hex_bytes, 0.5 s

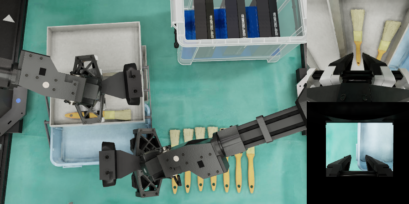R -63 739 -15, -40 92 -2, -5 0 100, 39. L -162 698 162, -4 98 21, 10 21 -97, 24. Camera 799, -2 98 18, 100 2 0

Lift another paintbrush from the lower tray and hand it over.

7FC7F78058008008006218008008008008008009F2
